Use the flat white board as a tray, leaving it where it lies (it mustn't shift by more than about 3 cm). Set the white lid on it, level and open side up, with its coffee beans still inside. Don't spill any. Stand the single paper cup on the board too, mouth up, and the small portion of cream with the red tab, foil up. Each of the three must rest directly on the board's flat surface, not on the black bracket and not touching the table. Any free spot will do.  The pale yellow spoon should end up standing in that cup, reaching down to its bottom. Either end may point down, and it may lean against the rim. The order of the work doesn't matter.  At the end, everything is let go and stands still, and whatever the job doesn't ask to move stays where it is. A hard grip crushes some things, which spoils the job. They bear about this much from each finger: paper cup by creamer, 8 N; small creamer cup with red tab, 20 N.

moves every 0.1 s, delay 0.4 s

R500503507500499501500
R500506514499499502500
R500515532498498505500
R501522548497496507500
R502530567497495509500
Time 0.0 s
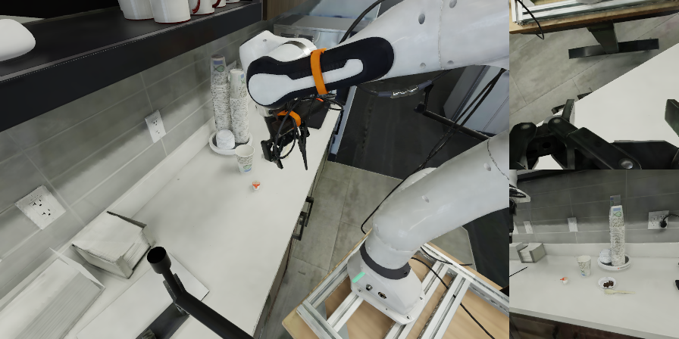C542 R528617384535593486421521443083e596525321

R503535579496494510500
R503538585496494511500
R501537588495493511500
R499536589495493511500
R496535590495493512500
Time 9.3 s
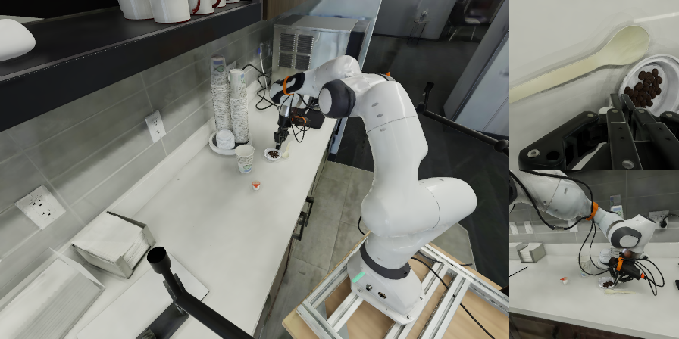C542 R528685491479593469447462424003e572574407

R499477491
R498466480
R496464456
R494465436
R493469422
R493471413500499499497
R493473410
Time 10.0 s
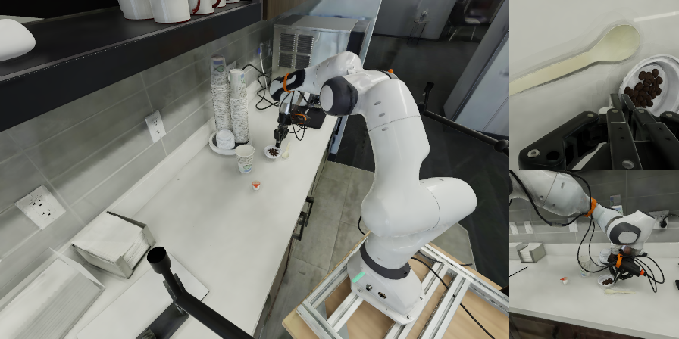C542 R528680490478593469448463424002e572569404

R492473410
R489475412
R485477414
R480481417501501499497
R475483420
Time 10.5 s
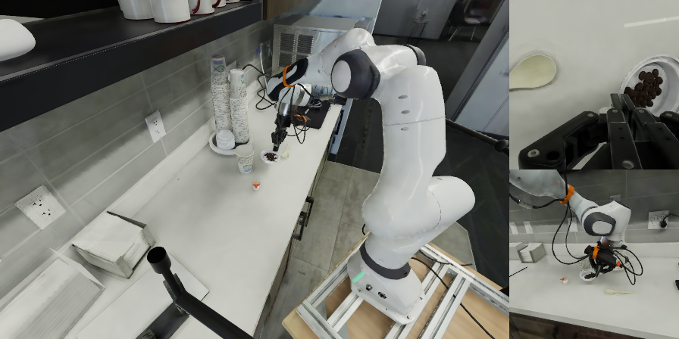C542 R523670466479592468450462423002e572549390

R469486424
R465488427501501499497
R461491431
R457494435501500499497
R455495437
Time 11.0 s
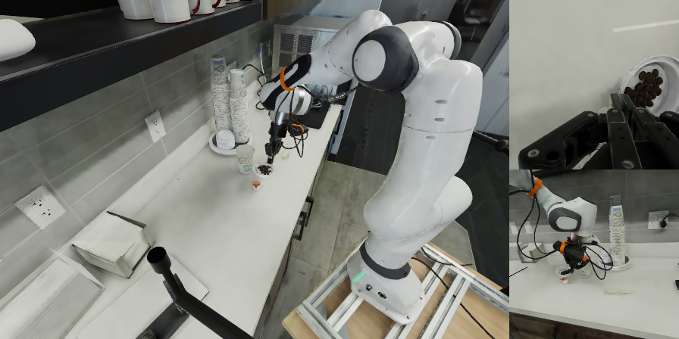C542 R514664437479592467450461422002e573535371

R453496439
R452496440
R451496440
R450496440501501500497
R450496440
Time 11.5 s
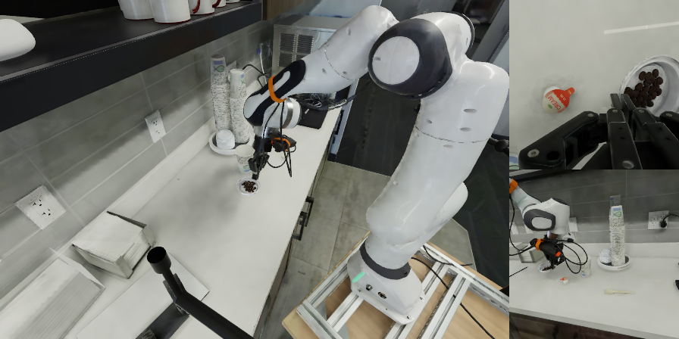C542 R497662411480592467451462421002e572530359

R449496440500500500497
R449496440
R447497440
R445499440
R441500440
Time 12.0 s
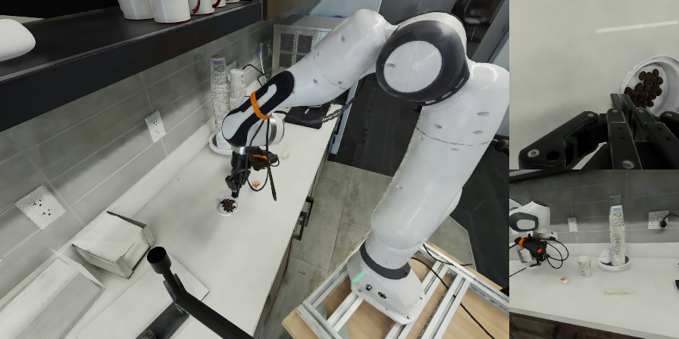C542 R479662388480593468452462421002e568530354

R439500440499500500497
R437501441
R437501442
R436502442
R436502441499499499497
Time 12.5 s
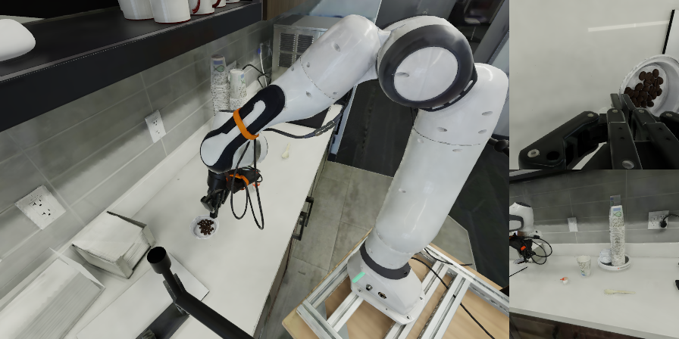C542 R463661365480593469452463420002e563530350

R435503440
R435503440
R437509443
R440516446
R449530458
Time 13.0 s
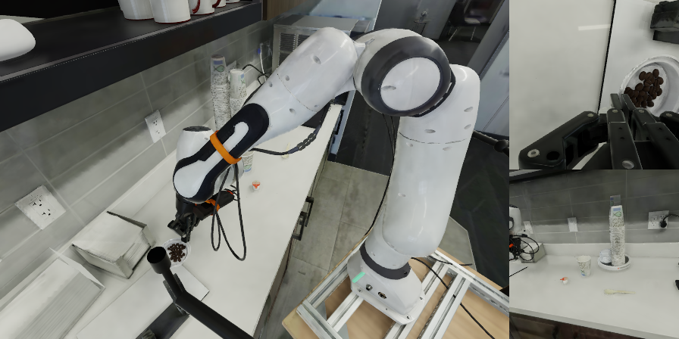C542 R444661342481593469453463419002e554535349

R457543468
R466548480
R472549486
R477541492
R480533495
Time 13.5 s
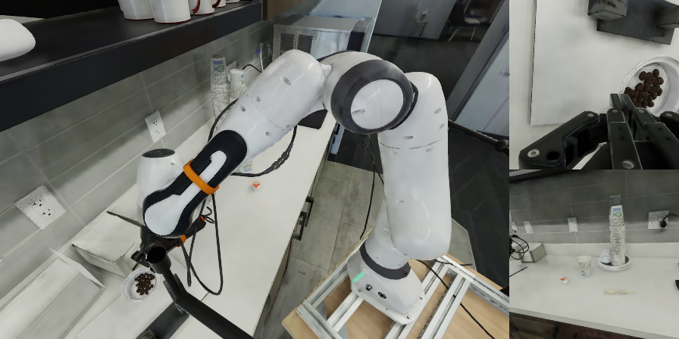C542 R428664322481593468454463419002e541543348

R482523497
R484516498
R485509498
R487505498
R487503498
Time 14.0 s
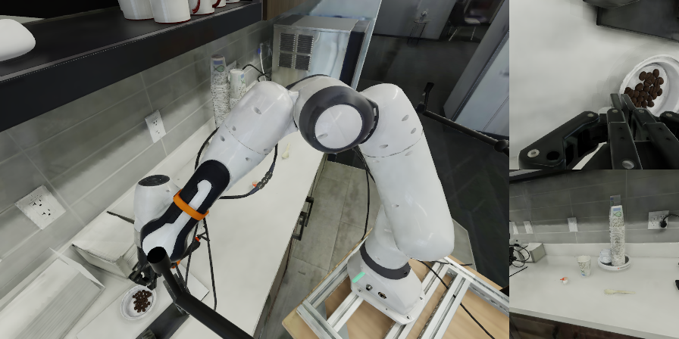C542 R424680318482593467454463420002e531552348

R488502498
R488502498
R488502498
R488502498
R488502498
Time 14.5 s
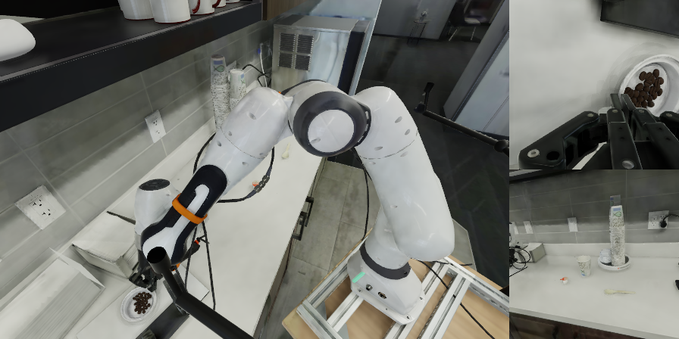C542 R423683318482593467453463420002e529555349

R489502498
R489502498
R490503498
R492503498
R493502498
R493502499
R493501499
R493501499
R493501499
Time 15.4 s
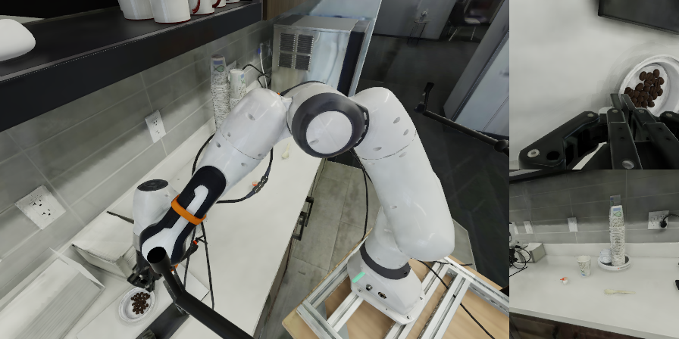C542 R421683317481593468454463420002e528556349

R494502499
R495502498
R497502498
R498501498
hold
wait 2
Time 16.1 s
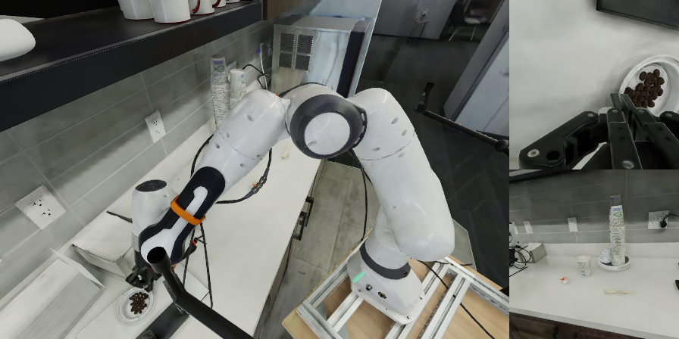C542 R420683318481593468453463420002e528556349

hold
hold
hold
hold
hold
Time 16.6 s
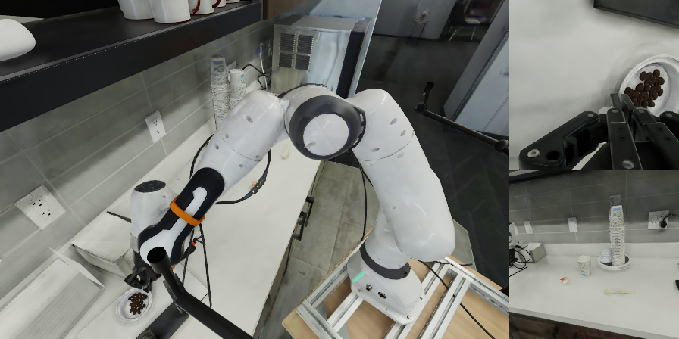C542 R420683317481593468453463420002e528557349

hold
R501500500500499500540
R501500500500499500540
R501500500500499500540
R500499501499499501536
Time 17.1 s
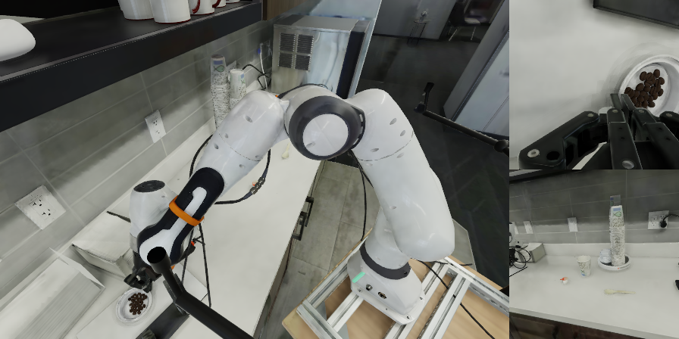C542 R419683317481593468453463420002e527557349

R501491503499500501526
R502484505499500501517
R508465515499501500508
R515447524500503499500
R528435540500508496500
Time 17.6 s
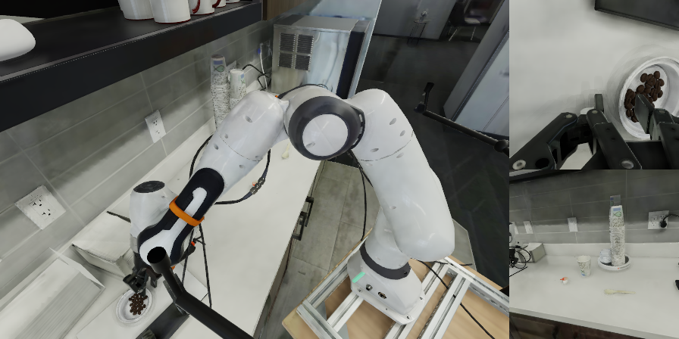C542 R420684317482593468453463420037e528557349

R541431552500514493500
R556447563500517491500
R566466570500519491500
R571483574500519491500
R572494575499519491500
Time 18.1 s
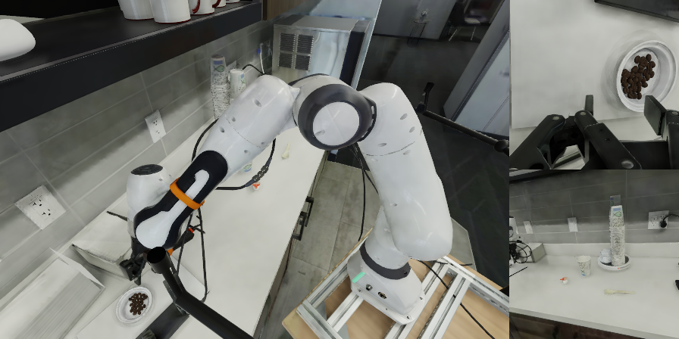C542 R420672324482593468450464422050e533551350

R570496575499519491500
R568496573499519491500
R566494572499519491500
R565493570499520492500
R563492569499520492500
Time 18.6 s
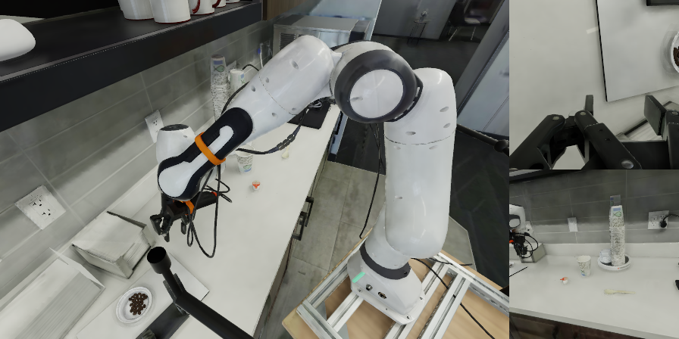C542 R439662352487595472430471434050e548539353

R562493569499520493500
R562495569499519492500
R561498569500519492500
R560504569500518492500
R558510569500518492500
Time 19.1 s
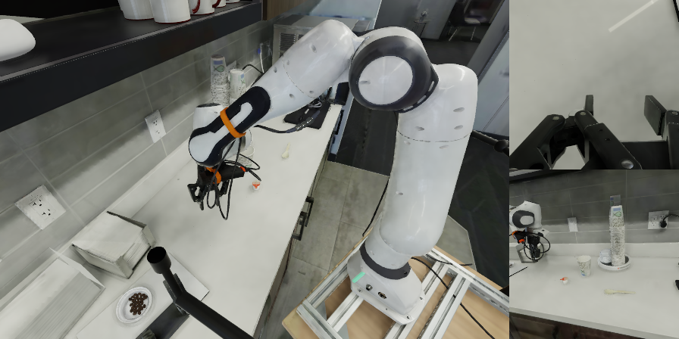C542 R462663381493596474414481452050e557535356

R555516566500518492500
R550522564500517492500
R540523555500515493500
R531522548499513494500
R520516534499509495500
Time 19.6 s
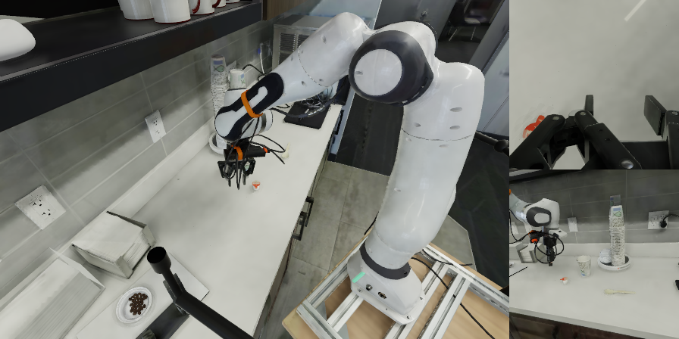C542 R484664408497597474404490474050e562534361

R512511525499506497500
R505505514500504498500
R501501507
R500499503
R500498501
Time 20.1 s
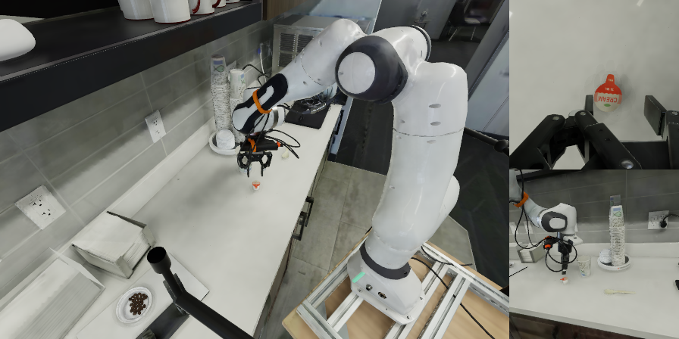C542 R500672427502597474400499490050e562538369

R500498501
hold
hold
hold
hold
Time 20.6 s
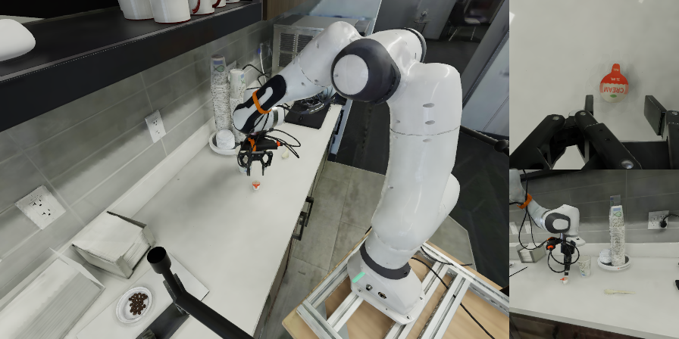C542 R500673429502597474400500493050e561539371

R501504498
R501510496500499500500
R501517493
R500524491
R499526490
R499527491
R499522493
R499517494
R499510496
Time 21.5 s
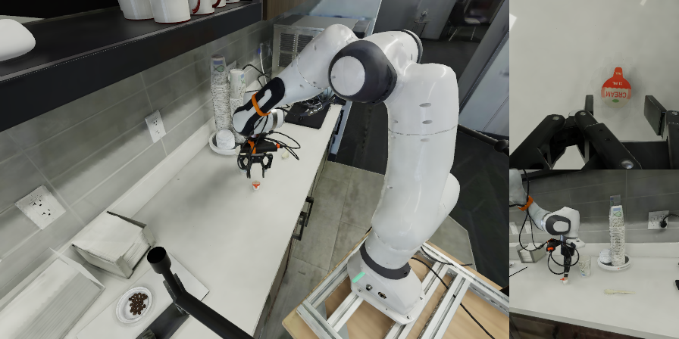C542 R501676428503596473400502493050e560540372

R499506497
R499503497502499503500
R499503497502499503500
R499503497
R500502496
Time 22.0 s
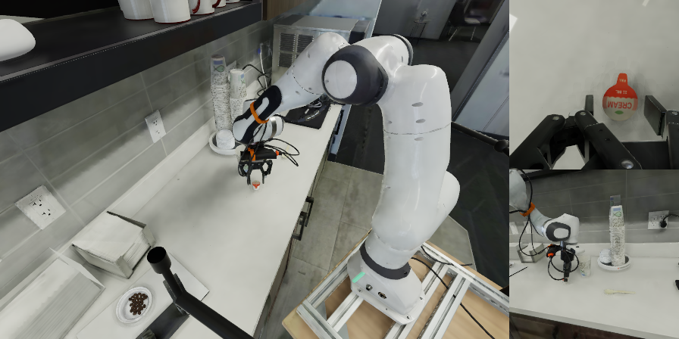C542 R501683426504596473400502492050e558543374

R500502497
R500502497
R500502497
R500502497
R500502497
R500501496
R500499496
R499497497
